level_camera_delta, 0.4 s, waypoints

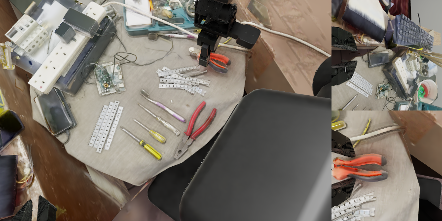R 153 747 345, 13 99 -7, -48 0 -88, 46. L -289 537 -99, -31 64 70, 91 0 41, 22. Camera 779, 0 98 20, 100 0 0

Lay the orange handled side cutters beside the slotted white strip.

R492478486500500500454 L500500500500500500499
